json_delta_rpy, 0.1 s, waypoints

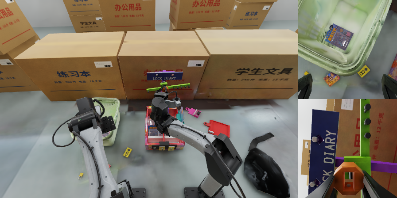R 446 -17 337, 95 -32 5, 1 -13 -99, 35. L 247 313 273, 42 17 -89, 38 -92 0, 95. Camera -71 69 822, 68 1 -73, -1 -100 -2

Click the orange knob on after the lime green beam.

{"right": {"position": {"x": 8.5, "y": 1.1, "z": -3.2}, "rotation": {"roll": 0.2, "pitch": 0.9, "yaw": -0.1}, "grip": 0.24}, "left": {"position": {"x": 0.9, "y": 0.3, "z": 0.4}, "rotation": {"roll": 0.0, "pitch": 0.3, "yaw": -0.2}, "grip": 0.98}}
